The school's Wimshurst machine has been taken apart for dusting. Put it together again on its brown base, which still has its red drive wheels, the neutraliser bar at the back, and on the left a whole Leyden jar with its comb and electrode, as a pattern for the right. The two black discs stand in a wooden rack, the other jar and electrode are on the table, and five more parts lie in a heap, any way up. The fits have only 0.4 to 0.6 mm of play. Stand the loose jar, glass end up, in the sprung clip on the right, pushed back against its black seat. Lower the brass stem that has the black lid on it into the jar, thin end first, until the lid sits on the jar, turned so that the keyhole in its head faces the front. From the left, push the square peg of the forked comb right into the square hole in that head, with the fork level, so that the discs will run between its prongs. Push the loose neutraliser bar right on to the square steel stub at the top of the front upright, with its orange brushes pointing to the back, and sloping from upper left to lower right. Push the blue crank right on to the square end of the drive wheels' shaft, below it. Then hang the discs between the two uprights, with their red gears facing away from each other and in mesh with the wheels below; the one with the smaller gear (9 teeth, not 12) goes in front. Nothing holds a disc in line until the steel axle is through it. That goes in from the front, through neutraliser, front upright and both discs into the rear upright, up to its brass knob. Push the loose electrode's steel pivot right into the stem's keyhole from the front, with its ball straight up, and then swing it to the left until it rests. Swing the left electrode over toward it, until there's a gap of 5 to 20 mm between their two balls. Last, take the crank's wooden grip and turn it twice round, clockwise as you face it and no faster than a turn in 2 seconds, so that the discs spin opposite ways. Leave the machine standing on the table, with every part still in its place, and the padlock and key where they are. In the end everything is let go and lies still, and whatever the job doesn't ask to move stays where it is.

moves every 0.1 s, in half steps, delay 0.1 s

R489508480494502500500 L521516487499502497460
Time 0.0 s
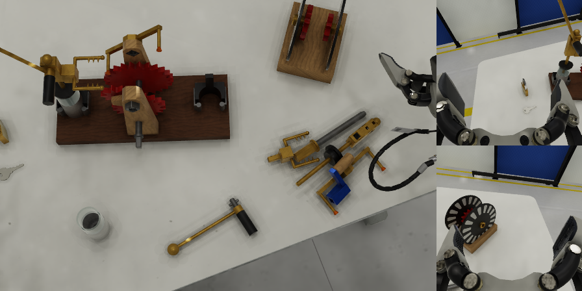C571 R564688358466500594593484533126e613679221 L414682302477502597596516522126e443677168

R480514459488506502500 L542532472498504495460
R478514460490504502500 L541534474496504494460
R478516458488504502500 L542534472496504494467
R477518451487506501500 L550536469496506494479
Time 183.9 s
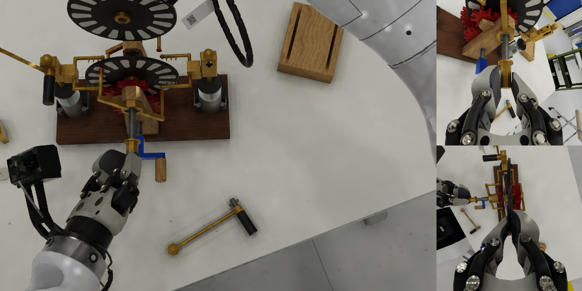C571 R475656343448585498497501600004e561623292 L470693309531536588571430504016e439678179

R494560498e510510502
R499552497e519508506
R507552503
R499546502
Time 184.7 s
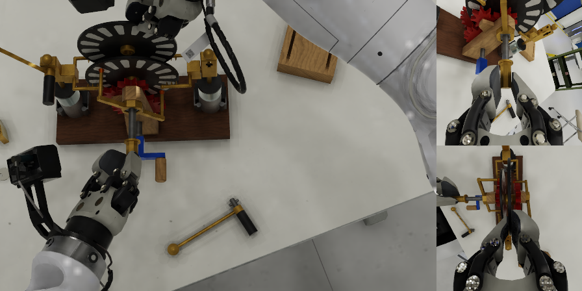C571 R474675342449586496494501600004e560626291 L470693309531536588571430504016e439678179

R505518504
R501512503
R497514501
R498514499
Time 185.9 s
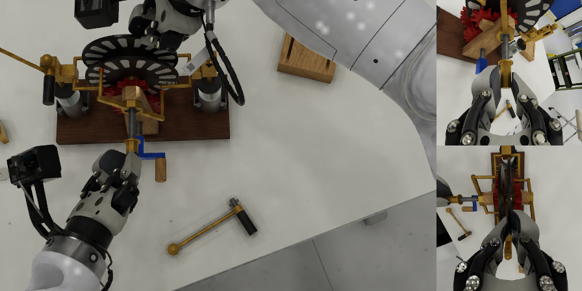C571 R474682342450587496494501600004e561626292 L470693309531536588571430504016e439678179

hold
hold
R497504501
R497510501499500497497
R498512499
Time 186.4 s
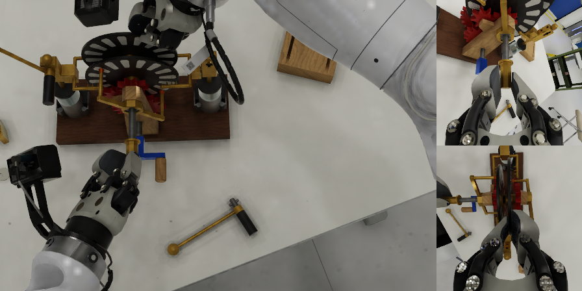C571 R474682343450587496495501600004e561626292 L470693309531536588571430504016e439678179

R498508499
R499506502
R499508502
R497508501
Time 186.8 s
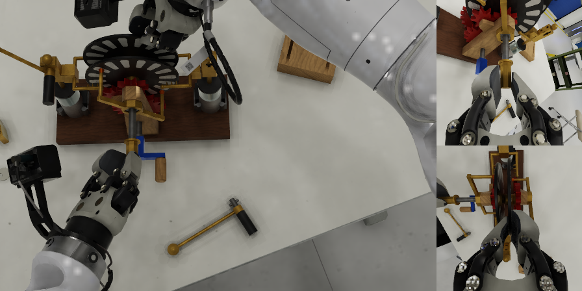C571 R474683343451587496495501600004e559626291 L470693309531536588571430504016e439678179

R498508499
R501510498
R501512498
R501512498
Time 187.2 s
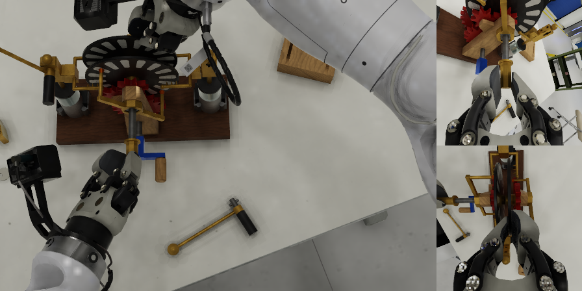C571 R474684343451587496494501600004e559626291 L470693309531536588571430504016e439678179

R501512498
R501512498
R501512498
R500512500
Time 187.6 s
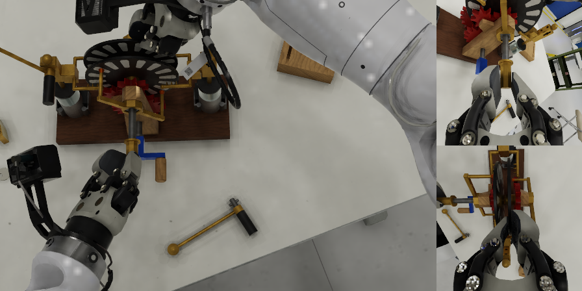C571 R474686343451587496494501600004e559627291 L470693309531536588571430504016e439678179

R500512500
R501512498
R501512498
R501508498
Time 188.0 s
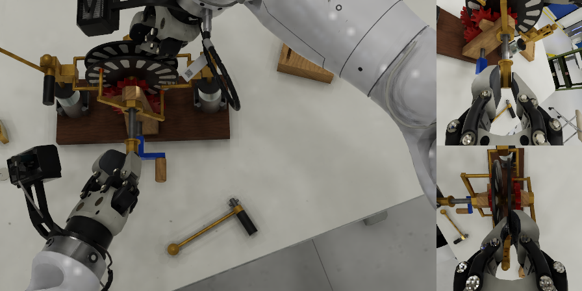C571 R474688343451587496494501600004e558627290 L470693309531536588571430504016e439678179

R501504498
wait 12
L499500502
L498498504498498499490
L498498504
L500500504502500501490
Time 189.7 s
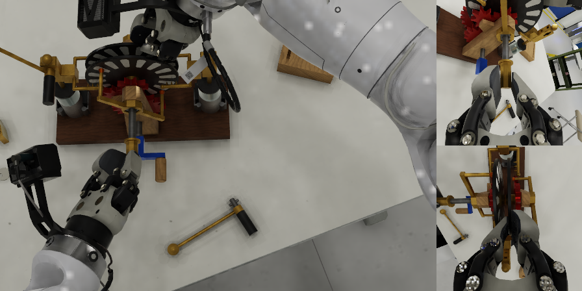C571 R474689343451587496494501600004e558628290 L470693309531537588571430504016e439678179

L500500506
L500498506
L500498504
L500498504
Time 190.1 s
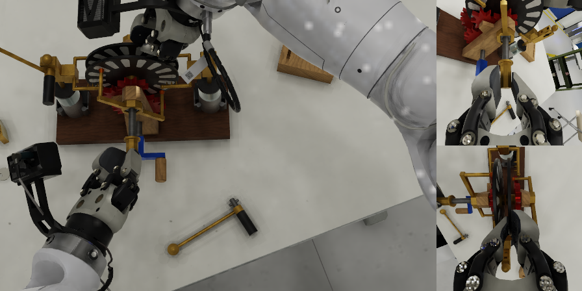C571 R474689343451587496494501600004e558628290 L470693310531536588571430504016e439678180

L500498506
L500498506
L500498506
R500500500 L500500506
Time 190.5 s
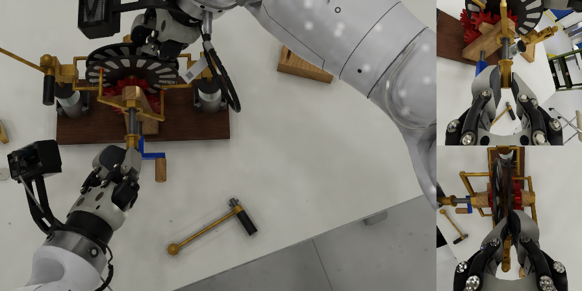C571 R474689343451587496494501600004e558628290 L470693311531536588571430504016e440678180

R497502501 L500500506
R497502503501500503497 L500500506501502498490
Re507496503 L499498508
R501500498 L499498508500498500490
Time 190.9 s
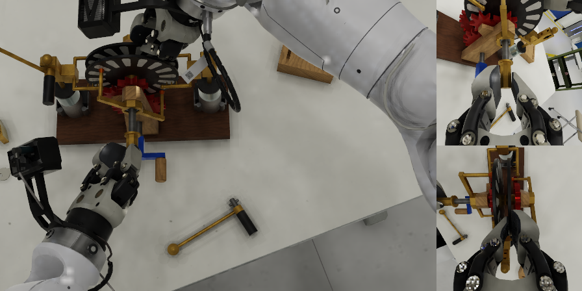C571 R474689343450587496494501600004e558628290 L470693311532536588571430503016e440678181

R500500500 L500500500500500500490
L500500500
hold
hold
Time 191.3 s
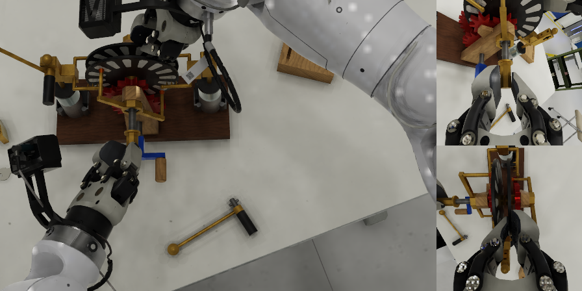C571 R474689343450587496494501600004e559627291 L470693312532536588571430503016e440678182

L498500504500498500490
L498500506497496501490
L498500510
L499498513502502501490
L500498515504504500490
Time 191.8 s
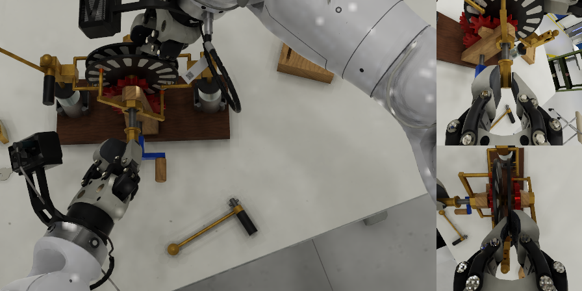C571 R474689343450587496494501600004e559627291 L470693313531537588571430504016e440678183

L500498515
R501500498 L500498511
L500498511
L501498513
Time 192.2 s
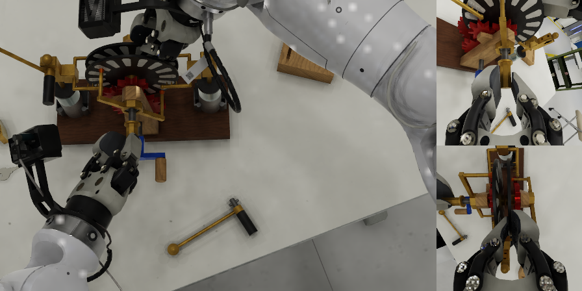C571 R474689343450587496494501600004e559627291 L469693315532535588571430502016e440678185

L501498513
L501498513
L500498515
L502498512
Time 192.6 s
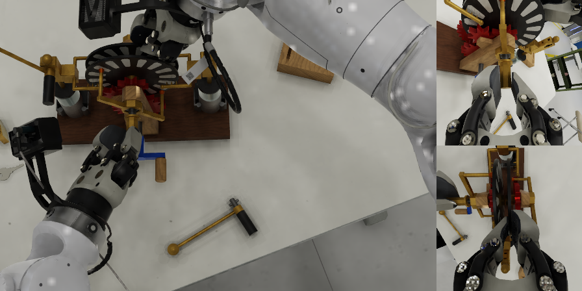C571 R474689343450587496494501600004e559627291 L469693318532535588571430502016e440679187

L500498511
L502498512
L501498509503502499490
L502498505
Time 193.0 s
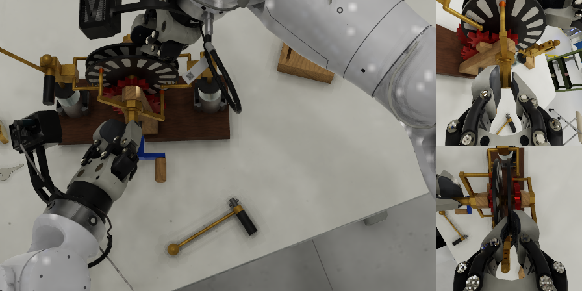C571 R474689343450587496494501600004e559627291 L469693320533535588571430502016e440679189

L500500500
hold
L499500497
hold
R500500500500500500514
R500500500500500500506
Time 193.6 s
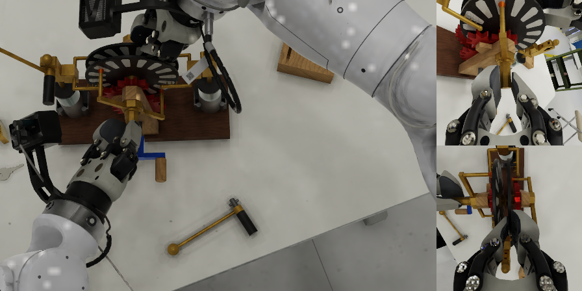C571 R474689343450587496494501600005e560627291 L469693320533534588571429501016e440679189

hold
hold
hold
hold
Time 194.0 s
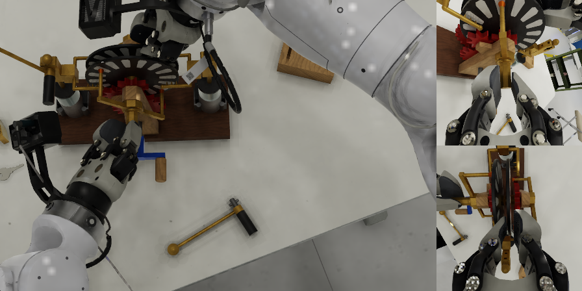C571 R474689343450587496494501600009e560627291 L469693319533534588571429501016e440679189

L499500502
L500500504
L500500504
L500500504
hold
hold
L500500500
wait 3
L500500500500500500514
L500500500500500500511
L500500500500500500509
hold
hold
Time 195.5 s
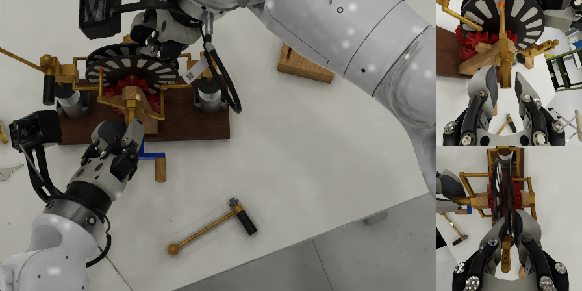C571 R474689343450587496494501600009e560627291 L469693320533534588571429501026e440678188

hold
L490492476
L482482454
R508486501 L464482446502496510500
R517472501 L452484450503494519500
R516468504 L456488460501496518500
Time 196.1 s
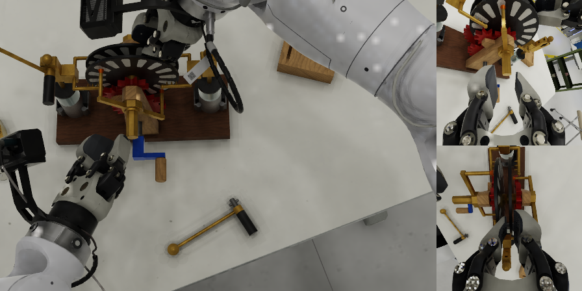C571 R475687343450587496494501600009e561627291 L464689312530534589573432501026e437677181

R523482477502492494500 L450488470504494521500
R532494448505486487500 L437488474507490529500
R523500460504488491500 L458494482504494521500
R512520460501488492500 L469496485502496516500
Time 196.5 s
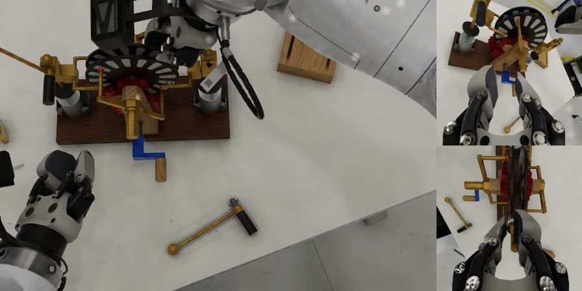C571 R480684338455589496490500600009e568627293 L455686307521534592583444503026e433673174

R513536449503486488500 L461492484504494521500
R513546438504484484500 L453492483505492524500
R509528463502490490500e512492503 L474496489503496514500
R507528462502488490500e509488504 L474496489503496514500
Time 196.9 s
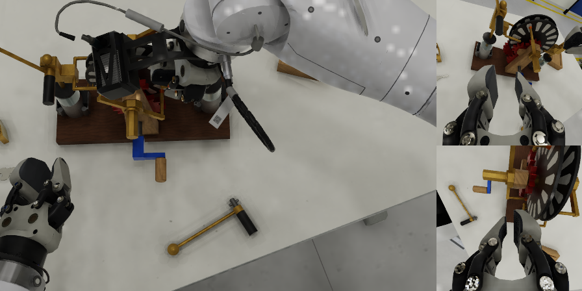C571 R483691328463593493480499598009e573630293 L447685303511534593590456505026e429670170

R515532459506486485500 L462492486505494519500
R514542441506482485500 L453492483504492521500
R509528463504490491500 L472496488501496513500
R510528461502490490500 L474494489503496514500
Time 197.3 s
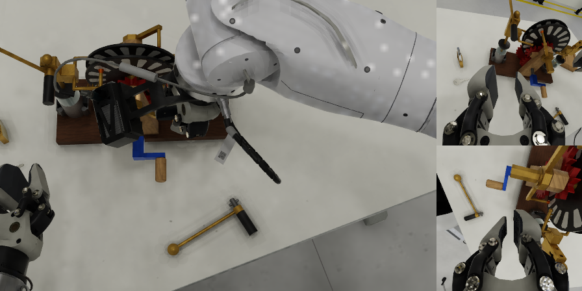C571 R485697319471596493471498596009e574629294 L440684301503532595594467508026e427667167

R512534451503486488500e499492502 L463490485505494519500
R513544438504484486500e496492500 L456492482503492523500
R509526467505490489500 L472496488503496514500
R508524464504488491500 L474496489503496514500
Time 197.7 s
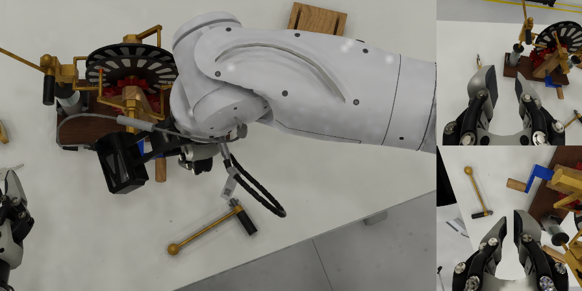C571 R488704310480598493463499593009e574629294 L434683299495529596597479512026e425664164

R509532452505486487500 L460494486503494519500
R512544436504484484500e481494499 L455492483504494521500
R507528457502488490500e485484500 L474496489503496514500
R509524467502488490500 L480500492500496511500
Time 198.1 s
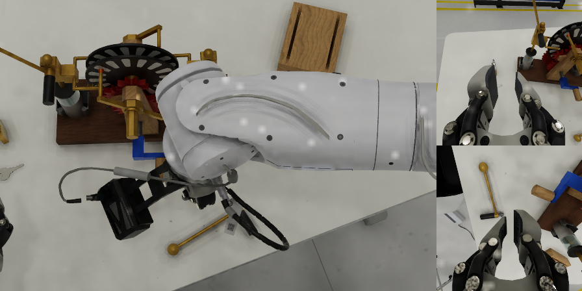C571 R490710302487599495456499590009e572630293 L427681297488525596598490514026e424662161

R508528464504488491500 L480498492502496512500
R506534455502488490500 L480496492502496510500
R507528462502490490500e479492498 L482500492501498507500
R504518474502492494500e483482499 L487502495500498506500
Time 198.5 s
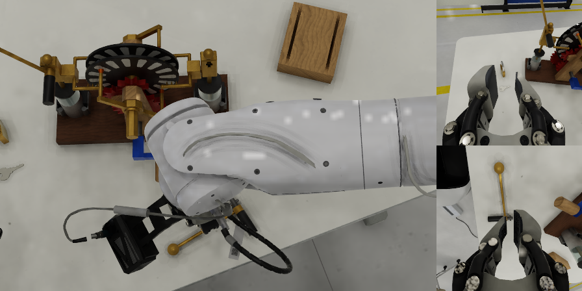C571 R493716294495600496448501586009e569630293 L423680295484522596598497517026e424661160

R503516488502496496500 L493504497
R502518496
R500520496
R500518496501498498500
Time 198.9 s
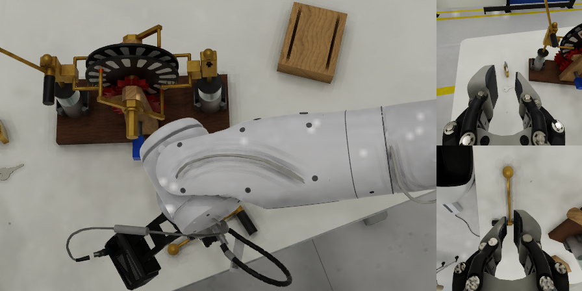C571 R493719292498600497446502584009e566628292 L422680295482522596598499518026e423660160

R500516494e490494498
R500516494e491492501
R502514501
R500510500
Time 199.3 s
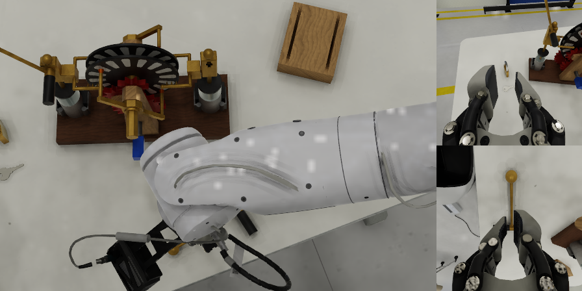C571 R493722290498600497446502584009e565628292 L422681295483522596598499518026e423660160

R499506497
hold
hold
hold
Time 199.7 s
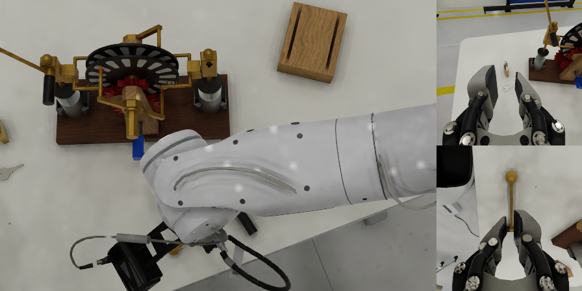C571 R493724290498600497446502584009e564629292 L422681295483522596598499518026e423660159

R501522503501500498511
R502538505503500497511
R506532500502500496508
R503526499
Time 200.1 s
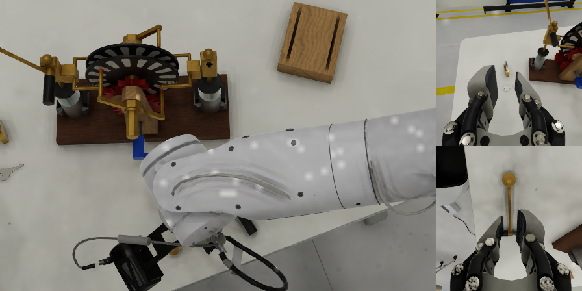C571 R494728291500600498446501584019e563631291 L422681295483522596598499518026e423660159

R501526503
R503526499
R503520499501500498500
R501516498
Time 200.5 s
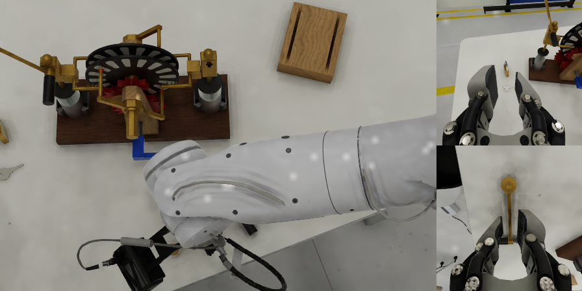C571 R494733292500600499446501584020e562633290 L422681295483522596598499518026e423660159

R501514498
R500514500
R500516500
R501512498
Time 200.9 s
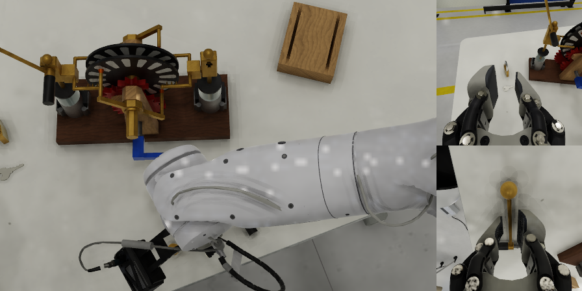C571 R494735292500600499446501584020e561635289 L422681295483522596598499518026e423660159

R501508498
R503508497
R503506497
R503506497
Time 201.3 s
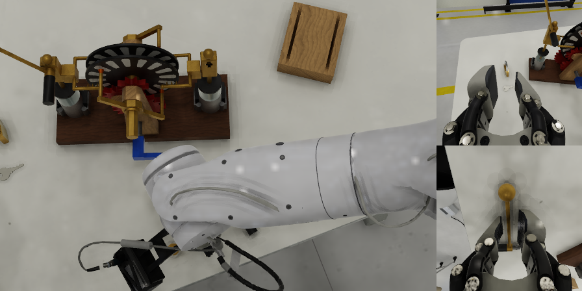C571 R494736292500600499446501584021e561635289 L422681295483522596598499518026e423660159

R503508497
R503508497
R503506497
R504506495
R504508495498500499479
R504508495498500499479
R504504500501500498490
R504504500
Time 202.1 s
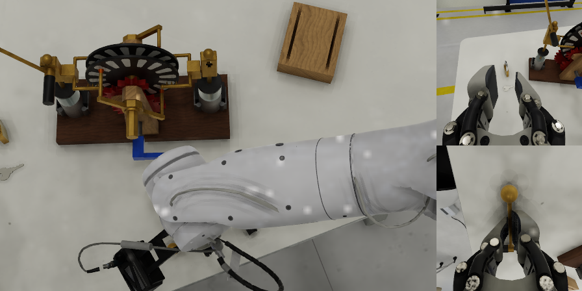C571 R493736292500600499446501584004e561635289 L422681295483522596598499518026e423660159

R504504500
R504504500
R504504500
R504504500
R504504500
R504504500
R504504500
R504504500
R504504500
R504504500
R504482500
R504462500
R494438508500502506496
R486426514501504513496
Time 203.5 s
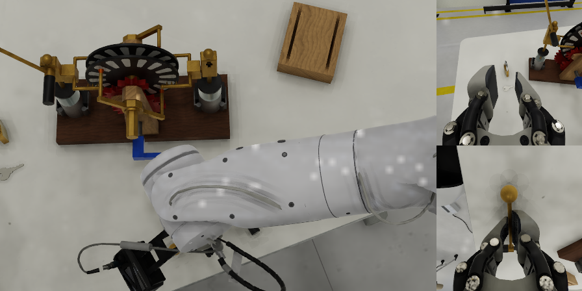C571 R494732291501600499446501584004e562633290 L422681295483522596598499518026e423660159

R486436514502504512496
R483438515501506513496 L518498499501502492500
R478432517501508518496 L536498498502504484500
R476428520503510519496 L544496494503504482500
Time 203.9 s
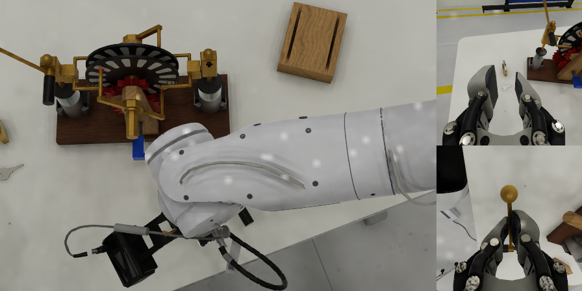C571 R491721293493600499449497586004e566628293 L423681294483523596598497518026e423660159

R475430518503508519496 L550498495505506478500
R475428518502508520496e532490507 L557498493506506474500
R475430518502508520496e533494505 L557496493504504476500
R476432516500508520496 L559496494504506476500
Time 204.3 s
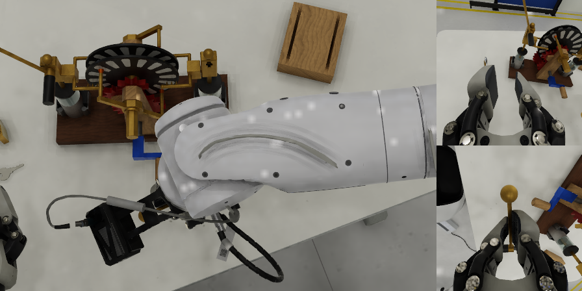C571 R485707297480598502455489589004e572624294 L432680293490522597598482514026e427662158

R476430516500508520496 L559496494504506474500
R477428519502510520496 L557498493504504474500
R478428517503510519496 L557494493506504474500
R476428516503508519496 L559494494504506474500
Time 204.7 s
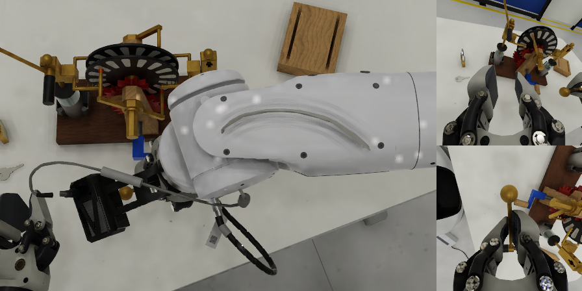C571 R479693300465594505465482592004e578621295 L444680292499520598593463509026e432665156

R476428516502508520496 L557496493504506476500
R480436516501506518496e515500500 L564496492505506472500
R481442514502506516496e511504500 L571496491505506467500
R486462507500504511496 L552496496504504476500
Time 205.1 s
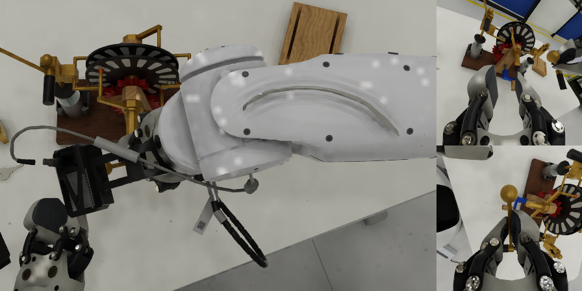C571 R474680303454588509472476593004e580619296 L456679290507517598584446503026e438668154

R495484502 L552494496506504476500
R499494502 L563494494506506470500
R501496503 L551498493503504477500
R501496503 L548498494503504477500
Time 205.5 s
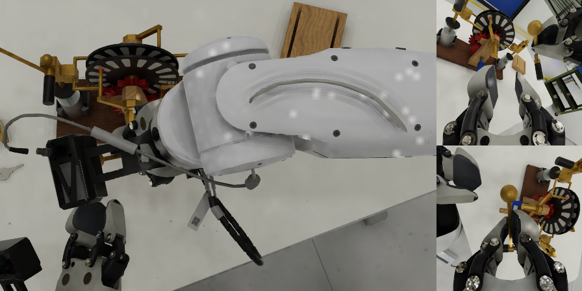C571 R473677304451587509474476594004e581619296 L467679288514512598574432498026e443670153

L563496494504506469500
L550500495502504475500
L543500496502502479500
L545498497504502480500
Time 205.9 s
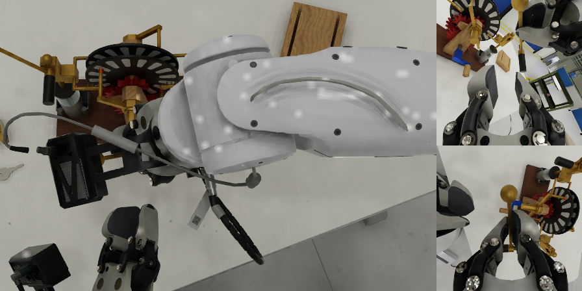C571 R473677304451587509474476594004e581619296 L476678287519508598562422494026e448672153

L546498498502504479500
L535498499502502484500
L520498508502500490500
L513500516
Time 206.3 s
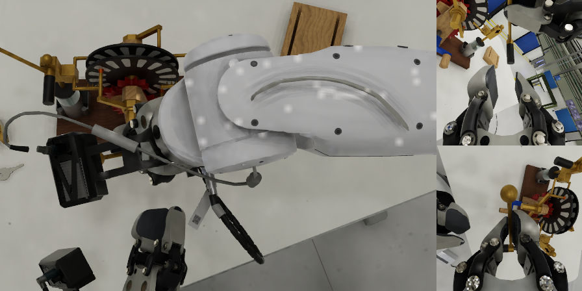C571 R473676304451587509474476594004e581619296 L485678287522503598551415491026e453673153

L509496519502500496500
L508494518
L506496516502500496500
L506496516
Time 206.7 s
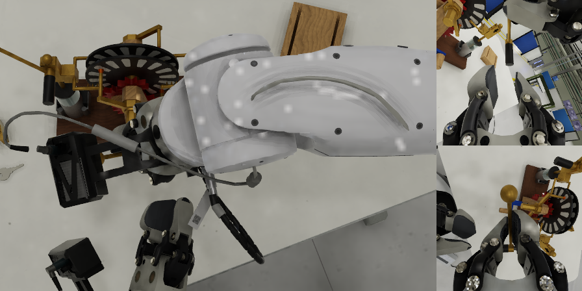C571 R473676304451587509474476594004e581619296 L487678290522502598550414491026e455675156

L509496515500500496500
L506494511
L501496507
L498498504
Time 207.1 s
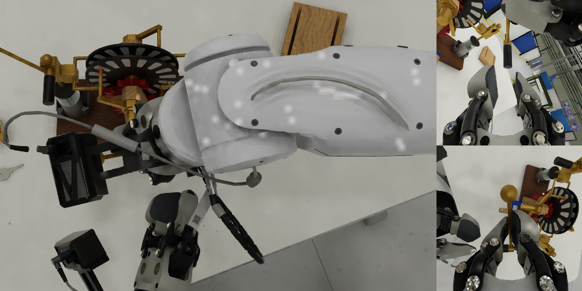C571 R473676304451587509474476594004e581619296 L488678291522502597548413491026e456676158

hold
L499496502
L499496502
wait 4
L504496517
L505494530499498502500
L507494531498498504500
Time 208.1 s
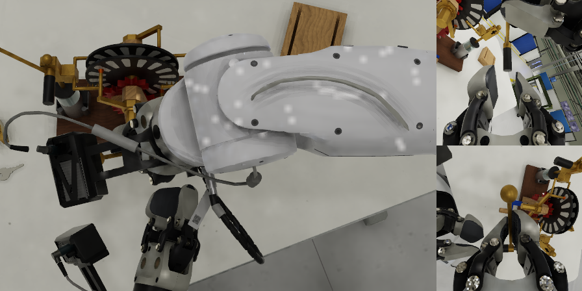C571 R473676304451587509474476594004e581619296 L488678294522502598548413491026e457677160

L507494525
L507496520
L506500518
L505502515
